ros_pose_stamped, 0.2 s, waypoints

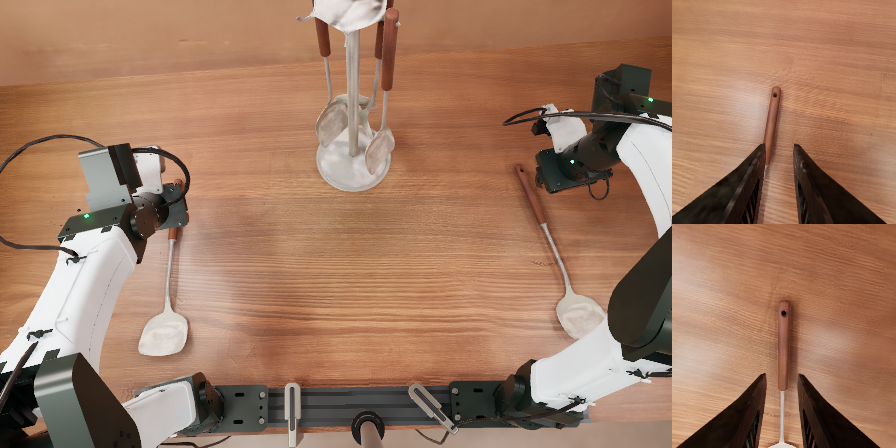R 365 -339 88, 16 4 -99, 21 -98 0, 29. L 335 323 112, 52 13 -85, 16 -99 -5, 26. Camera 50 10 786, 33 3 -94, -2 -100 -4
right_pose: {position: {x: 0.3649, y: -0.3392, z: 0.0880}, orientation: {x: -0.991, y: -0.105, z: -0.083, w: 0.010}}
right_gripper: {position: 0.0295}
left_pose: {position: {x: 0.3351, y: 0.3229, z: 0.1119}, orientation: {x: -0.958, y: -0.068, z: -0.273, w: 0.048}}
left_gripper: {position: 0.0257}

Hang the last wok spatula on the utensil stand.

right_pose: {position: {x: 0.3649, y: -0.3392, z: 0.0880}, orientation: {x: -0.991, y: -0.105, z: -0.084, w: 0.010}}
right_gripper: {position: 0.0297}
left_pose: {position: {x: 0.3430, y: 0.3359, z: 0.1133}, orientation: {x: -0.970, y: -0.046, z: -0.238, w: 0.034}}
